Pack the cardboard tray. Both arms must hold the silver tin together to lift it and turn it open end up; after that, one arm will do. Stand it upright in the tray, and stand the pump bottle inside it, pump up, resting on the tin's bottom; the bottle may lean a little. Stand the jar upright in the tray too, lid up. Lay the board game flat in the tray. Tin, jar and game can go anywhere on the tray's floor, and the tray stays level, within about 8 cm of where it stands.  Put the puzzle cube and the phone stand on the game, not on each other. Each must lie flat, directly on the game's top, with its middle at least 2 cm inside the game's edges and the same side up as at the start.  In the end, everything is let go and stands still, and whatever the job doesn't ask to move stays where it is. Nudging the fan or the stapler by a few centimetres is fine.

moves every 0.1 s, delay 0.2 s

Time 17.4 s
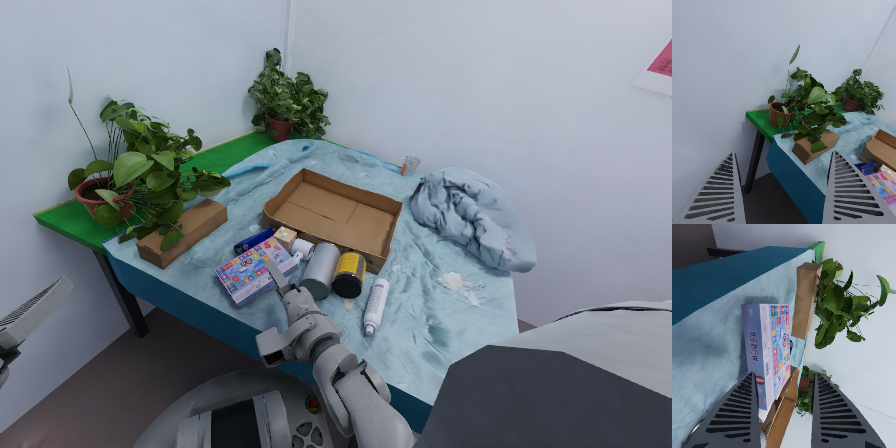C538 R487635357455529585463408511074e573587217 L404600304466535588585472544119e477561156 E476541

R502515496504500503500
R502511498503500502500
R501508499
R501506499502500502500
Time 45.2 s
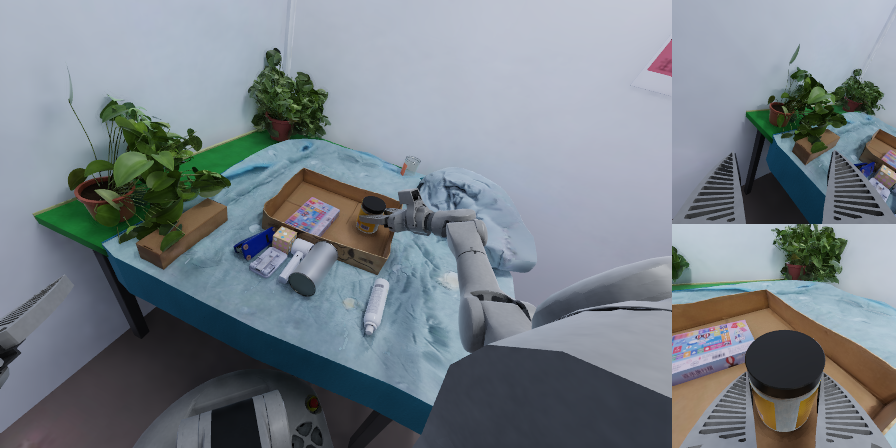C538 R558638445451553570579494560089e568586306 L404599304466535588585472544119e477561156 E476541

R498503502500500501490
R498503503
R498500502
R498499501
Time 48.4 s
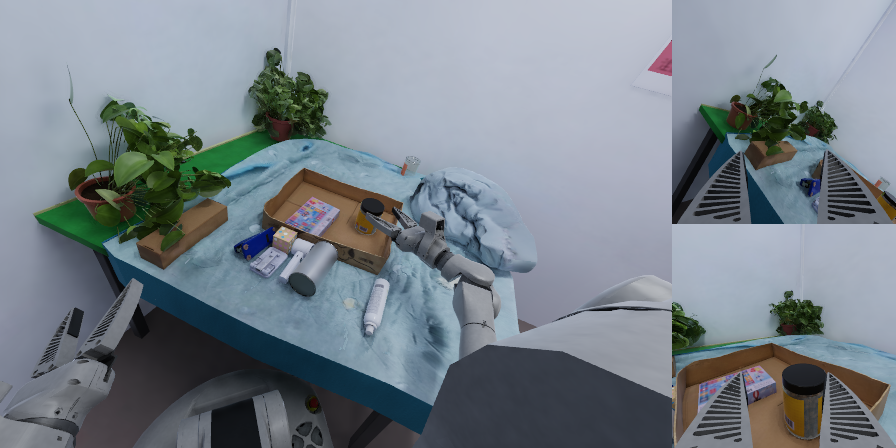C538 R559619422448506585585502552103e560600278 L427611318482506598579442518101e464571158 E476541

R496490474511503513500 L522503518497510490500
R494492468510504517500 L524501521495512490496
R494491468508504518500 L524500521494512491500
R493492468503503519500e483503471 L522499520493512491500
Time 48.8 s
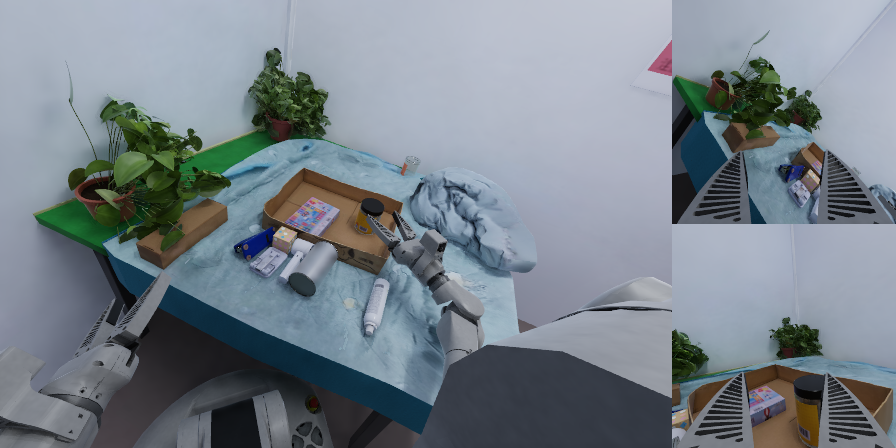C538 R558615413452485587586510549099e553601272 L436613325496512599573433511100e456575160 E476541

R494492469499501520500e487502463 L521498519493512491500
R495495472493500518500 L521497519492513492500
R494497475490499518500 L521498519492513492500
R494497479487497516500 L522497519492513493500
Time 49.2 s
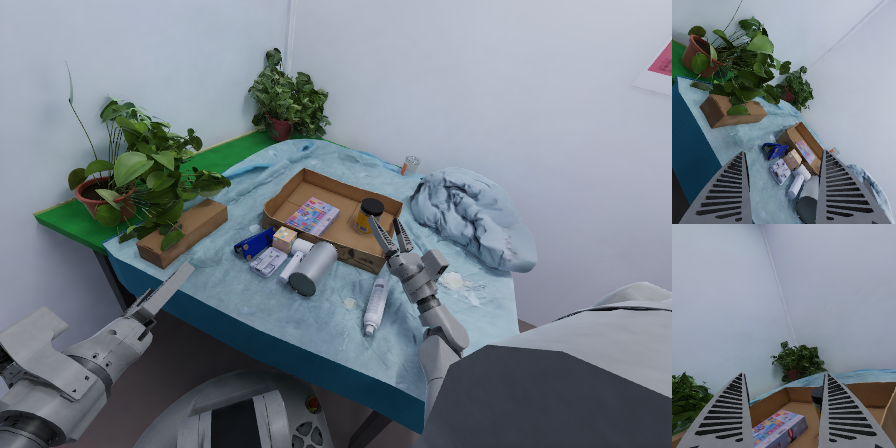C538 R556610402460473588582532547099e547602261 L444613332515522596564424508097e447582167 E476541

R494499483485496515500e509496458 L521498519492512494500
R495499486484496513500e517496461 L521499520492513495500
R495503486483495511500 L521500521492513496500
R494502487483494510500 L522502522492514498500
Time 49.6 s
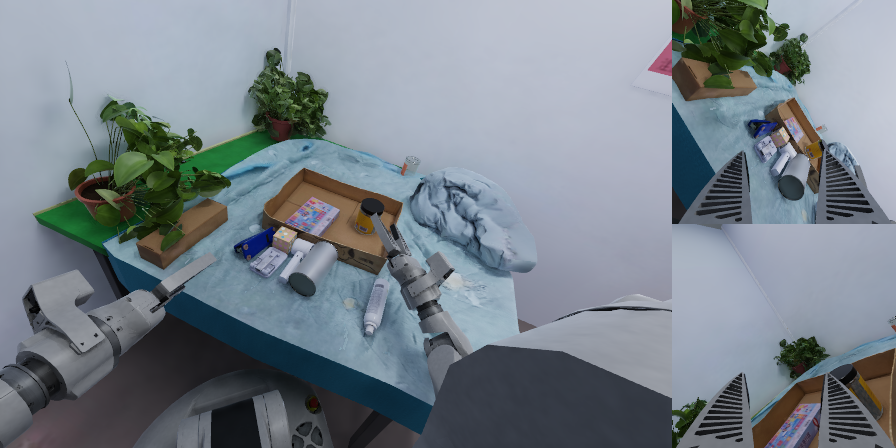C538 R555608396463481591570558541099e547601247 L454613338534531589557418507097e438592182 E476541

R494501489483494510500 L522502522492514499500
R493502490483494509500 L524504522492514500500e448500553
R491504491482494508500e523498494 L523506521492514502500e440490551
R489506491481494507500e524500501 L517512520492513505500
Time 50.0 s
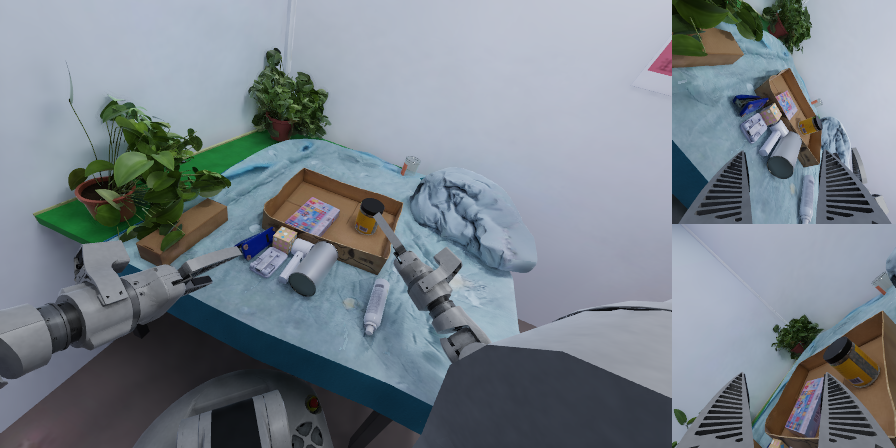C538 R553608392458496591558576530099e553600240 L467614345553539575554416505097e426597204 E476541

R489508491481493505500 L518510521493513507500
R486509492482492504500 L522509520494513508500e460478558
R483509494482492503500 L521509520495513509500e461472558
R482511496482492501500 L514511521496512511500
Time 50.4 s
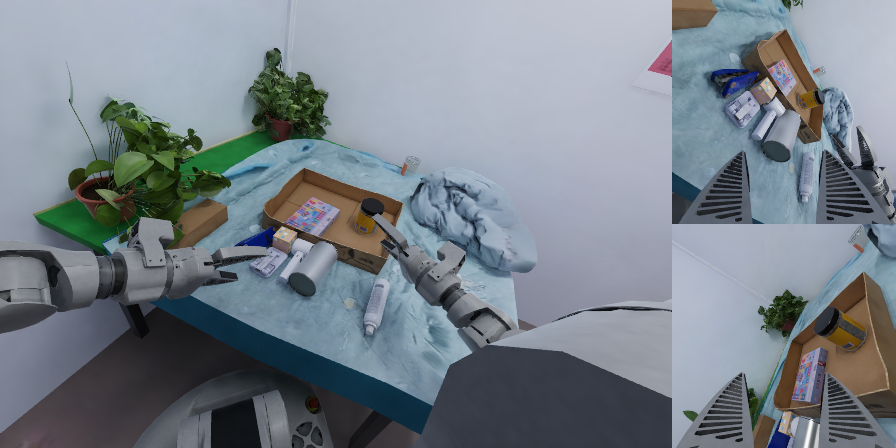C538 R550611389450516585548587512099e560600244 L479619351564550558560420503097e410592225 E476541

R481514498482492499500 L515509521498512511500
R480517500483491497500e537495524 L520508518498512511500
R481519500483491496500e548490519 L522509517498512512500e490467556
R488528500482492492500 L523507518499512512500e492462557
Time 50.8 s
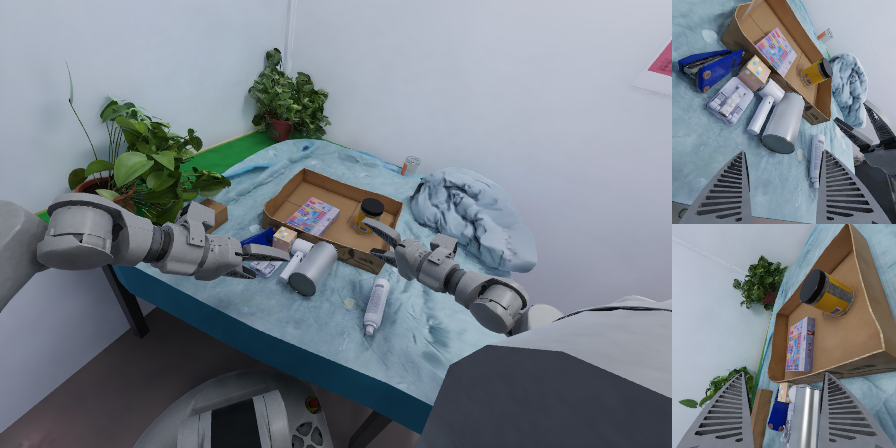C538 R541616388441535573546589495099e567601256 L487626356564563544571430496097e402582248 E476541

R486528501483491491500 L515505522499510512500
R485522504486492492500 L517505521499510510500
R489517505488494494500e535480528 L518504516499509509500
R491513504490495495500e535479523 L517502512499508506500e508466536
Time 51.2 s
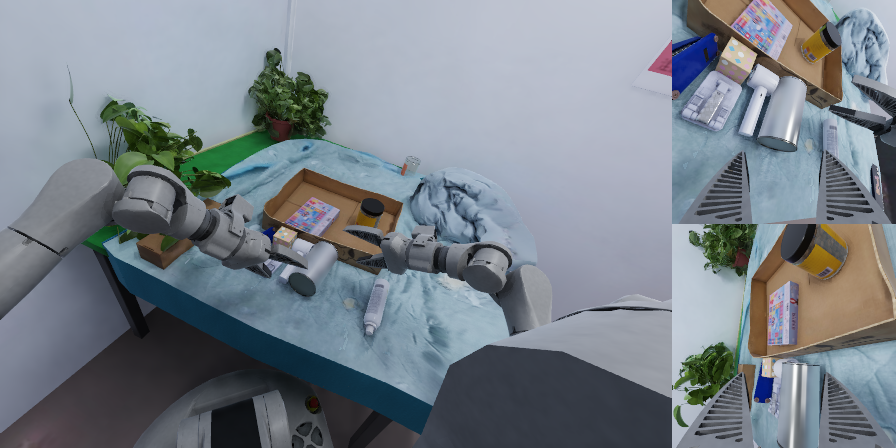C538 R533628387437558552556580479099e583595266 L497632362559575530581443485097e404569269 E476541

R500509503495497496500 L509500508500505504500e498470523
R499507503496498497500 L501497512501502504500
R494507501495497498500e517485514 L504499509500502504500
R495506502495497497500e521482515 L509501506500504503500
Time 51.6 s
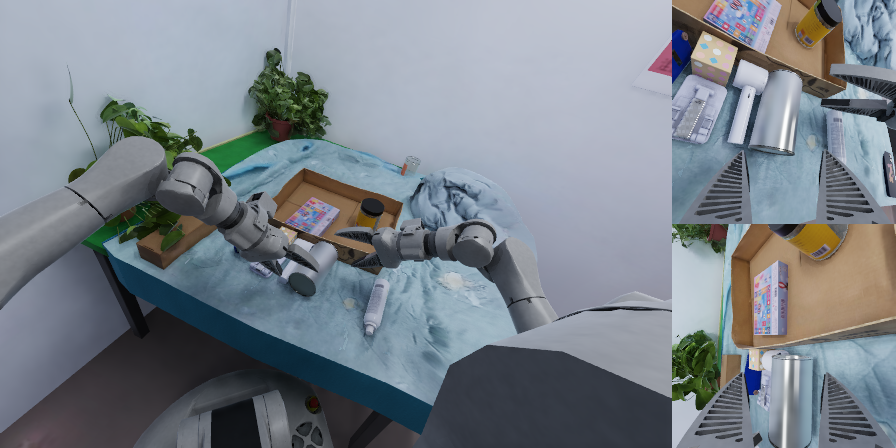C538 R531632387437564544561576476099e591590273 L501633364556579525583448480097e407561280 E476541

R500506503496498497500 L506502505500504503500e504478516
R499505502497499498500 L506501503499503502500e502478514
R497503502497499499500e512487509 L501496509
R496503502497499499500e515484510 L504498506500501501500
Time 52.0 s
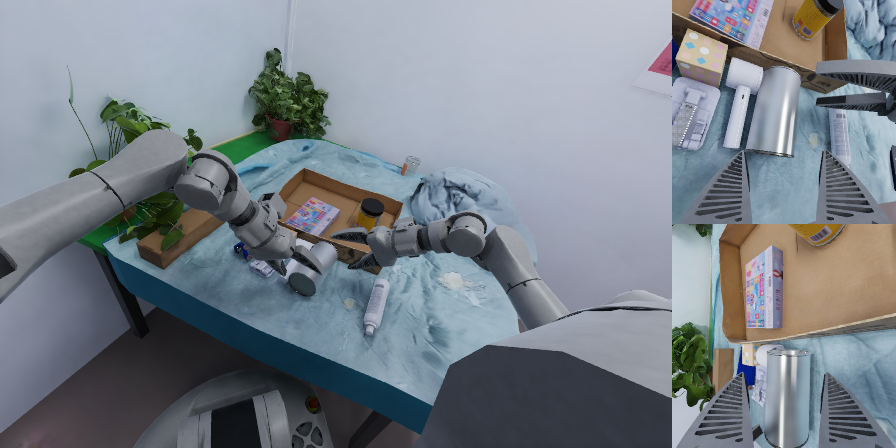C538 R529635387438569538564572473099e596585278 L504635365554582521584451476097e410555285 E476541

R501504503498499498500 L506501502500502502500
R499504501498499498500 L505501502500503502500e505483510
R498501501 L503500501e502485508
Re505493504 L500495506
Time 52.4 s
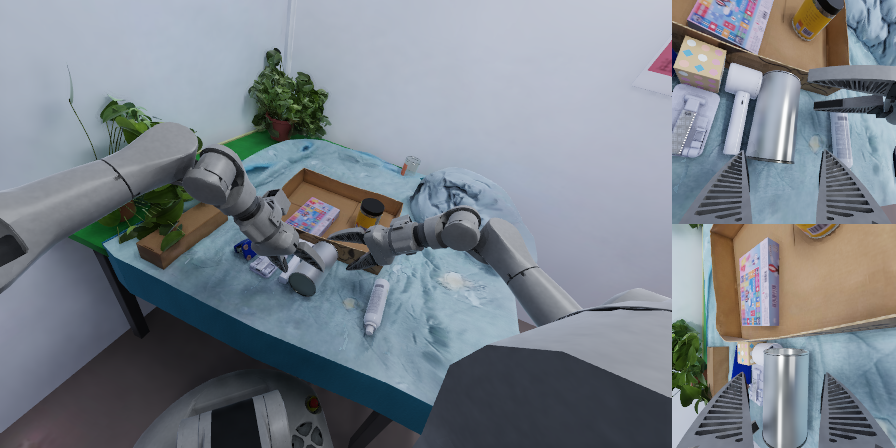C538 R527636387438571534565570472099e599582281 L506636365552583519584453474097e412551288 E476541

Re506494502 L499497503
hold
R499501499
R499501499
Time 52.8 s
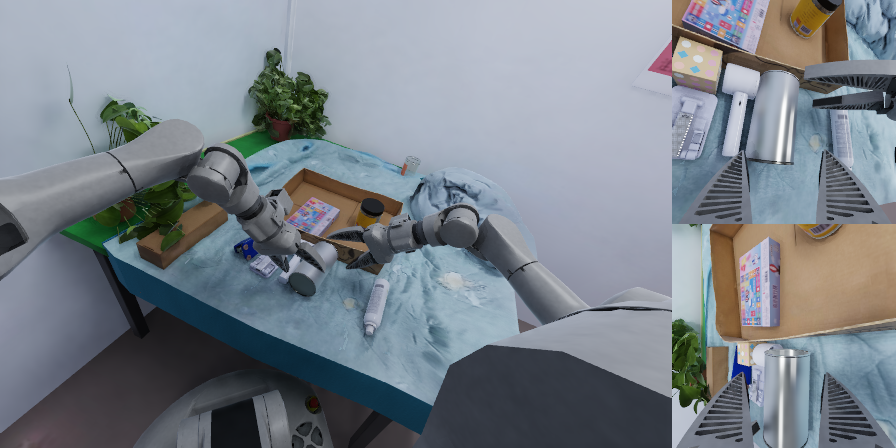C538 R528636388439571534566570472099e600581282 L505635367552583520584453474097e412548289 E476541

hold
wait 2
R494508501
R489515503500502500500
R486518508
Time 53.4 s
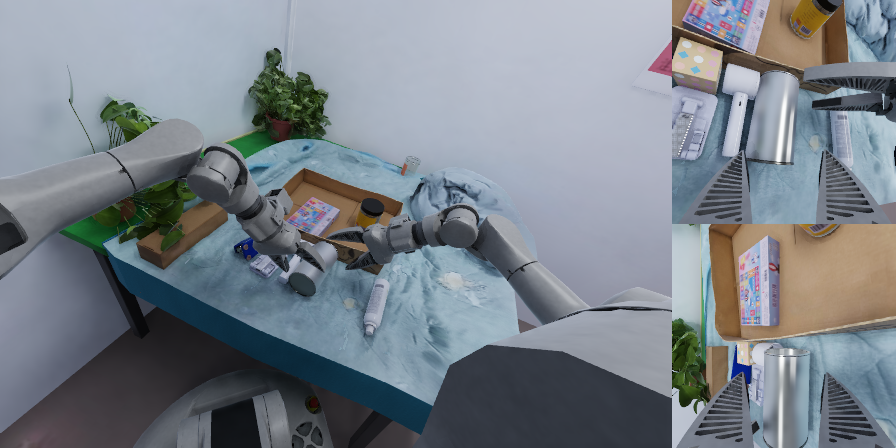C538 R526638387438571533566570471099e599581282 L505635367552583520584453474097e412548289 E476541

R483517509e492504507
R490508508e498499507
R495505510
R493509509
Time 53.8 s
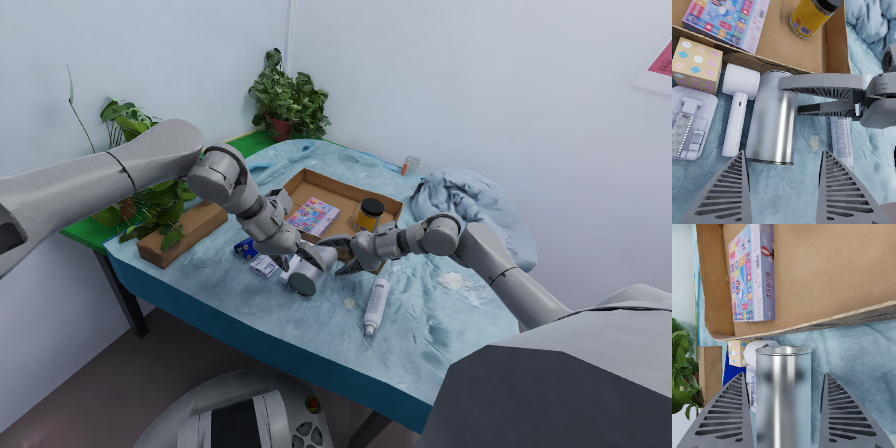C538 R521645389439571534565570470099e596583283 L505635367552583520584453474097e412548289 E476541

R495505507
R496503507
R495505506
R495505505
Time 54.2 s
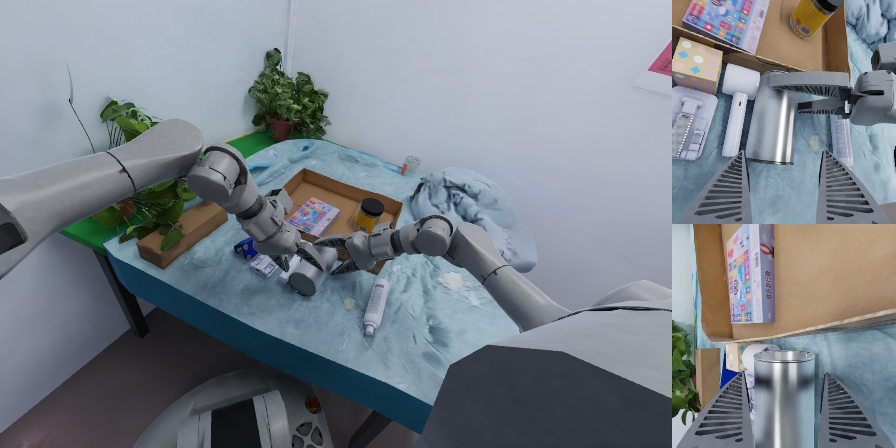C538 R519647391439571534565570470099e595584284 L505635367552583520584453474097e412548289 E476541

R496502505
R499502503500500500492
R500502501500500499492
R500501500500500499484
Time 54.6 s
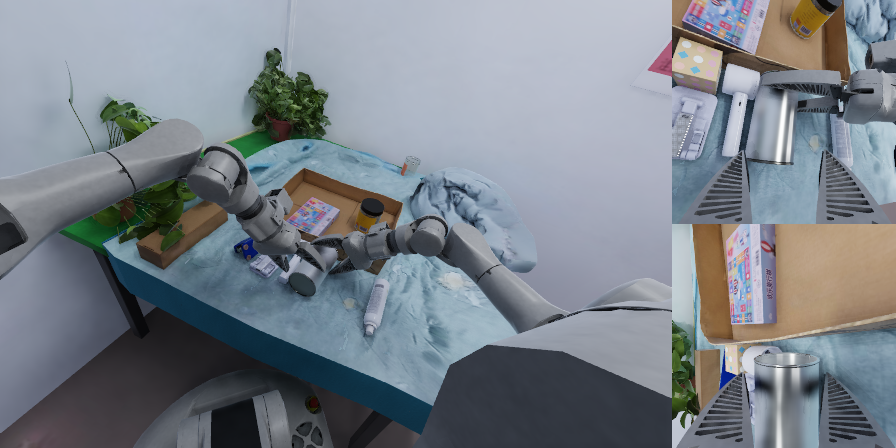C538 R517648393439571535565570470095e593585285 L505635367552583520584453474097e412548289 E476541

R500500501500500500484
R500500501500500500484
R500500500500500500484
R499500499500499500492
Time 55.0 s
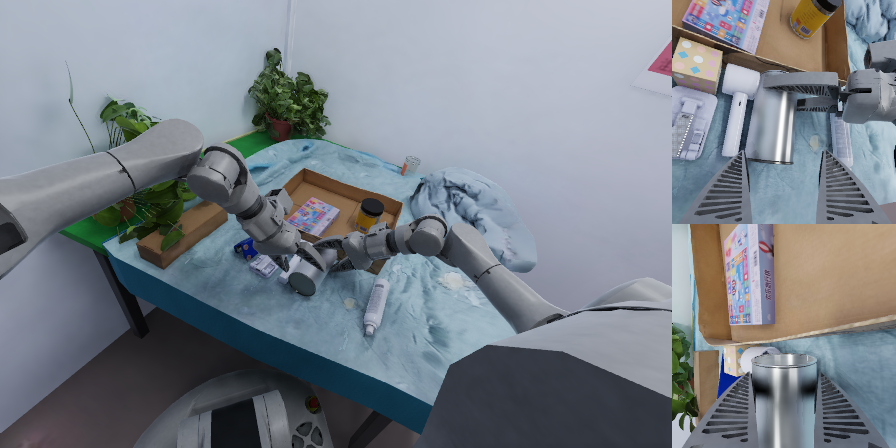C538 R517649393439571535565570470082e593585286 L505635367552583520584453474097e412548289 E476541

R500500500500500500492
R502500499500498500492
R504500499501496500490
R506500499501494500490
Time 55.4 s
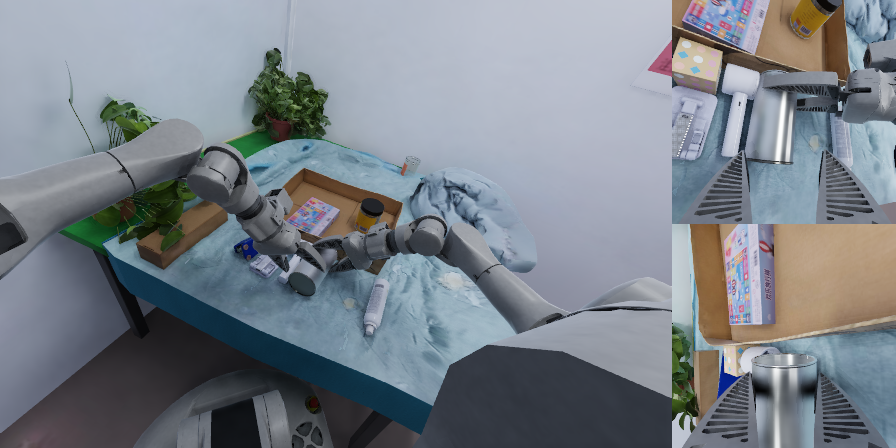C538 R517649392439571534565570470082e593584287 L505635367552583520584453474097e412548289 E476541

R507500499500494499490
R507500500500495499490
R507500500500495499490
R506500500500495499490
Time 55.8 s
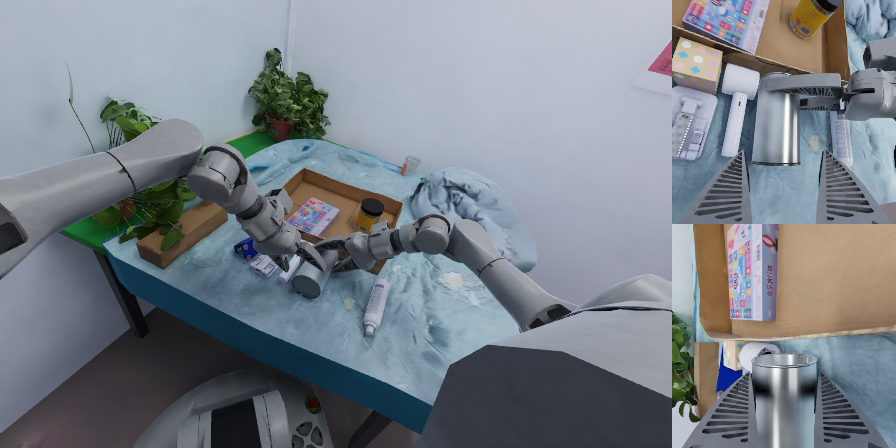C538 R519649392436571529567570476082e593582290 L505635367552583520584453474097e412548289 E476541

R506500501500497499490
R505500501500498500490
R503500500
hold
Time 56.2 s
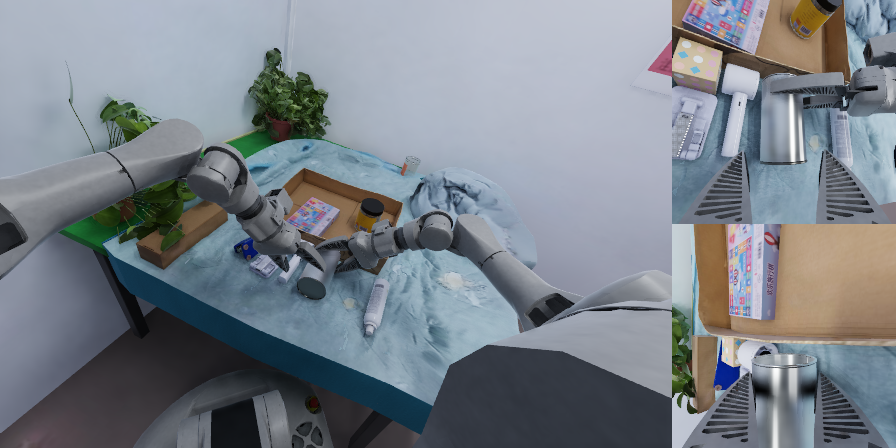C538 R520649391435571526568570479082e593581293 L505635367552583520584453474097e412548289 E476541

hold
hold
L505509502
L510517504
L514521504
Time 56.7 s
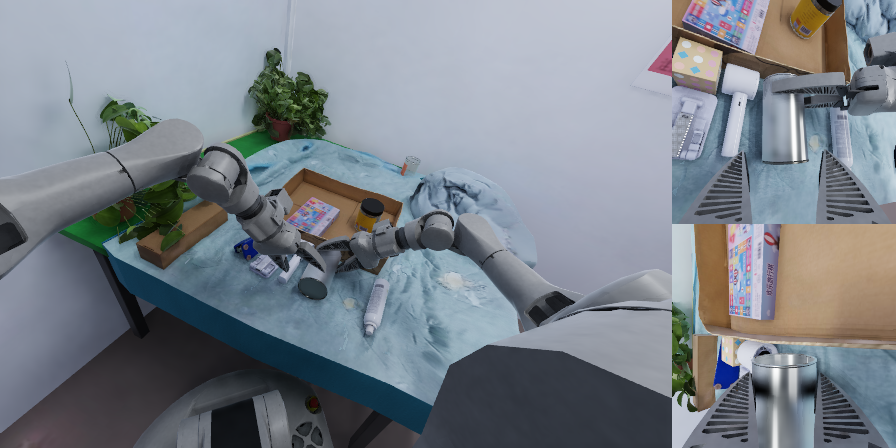C538 R521649391435571526568570479082e593581293 L506636367552583520584453474097e414548290 E476541

L514520503
L511515502
L509513502
L508512502
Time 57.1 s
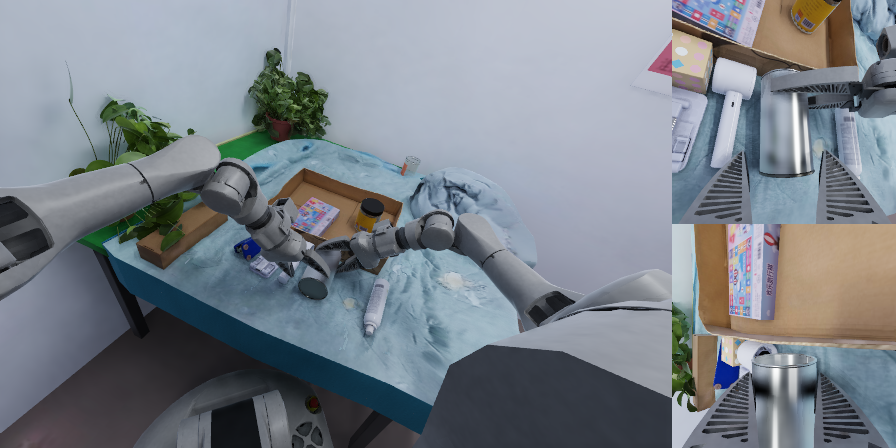C538 R521649391435571526568570479082e593581293 L510643369552583520584453474097e418549291 E476541

L507511502
L505507501
L504506501
L503506501e504495503
